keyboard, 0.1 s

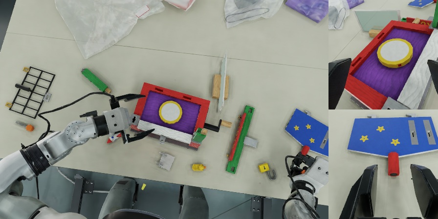R 386 789 59, 44 55 71, 85 1 -52, 35. L -47 708 166, 90 30 33, 27 20 -94, 82. Camera 837, 0 97 24, 100 0 0

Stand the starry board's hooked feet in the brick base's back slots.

R> x1 L> a3 f1 s1 i1 l3
